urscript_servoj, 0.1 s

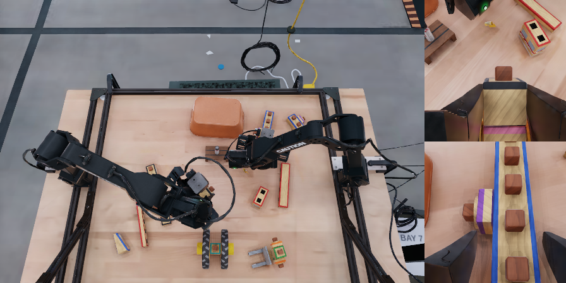R joints -5 115 61 -45 44 104, 144 -179 27, 69 -18 -70, -26 -97 -1, 53. L joints -23 107 89 -48 -32 -56, -88 25 180, 35 -52 -78, -78 -62 6, 31. Camera -298 -4 1021, 41 1 -91, 0 -100 -1
servoj([-0.0901, 2.0089, 1.0632, -0.7922, 0.7694, 1.8140]) # right
rq_move(84) # right
servoj([-0.4003, 1.8677, 1.5572, -0.8459, -0.5566, -0.9734]) # left
rq_move(155) # left

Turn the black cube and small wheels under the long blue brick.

servoj([-0.0572, 1.9671, 1.1652, -0.9929, 0.7109, 1.8653]) # right
rq_move(83) # right
servoj([-0.2756, 1.8740, 1.6387, -0.9421, -0.3587, -0.8038]) # left
rq_move(255) # left
